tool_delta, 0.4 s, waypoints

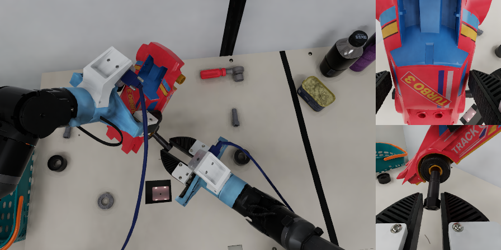R -45 576 147, -78 24 58, 59 -3 81, 21. L -112 495 230, 39 81 44, 76 -2 -65, 93. Camera 723, -1 94 33, 100 1 0

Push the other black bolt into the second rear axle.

R510501503501489501485 L500499500500500500461
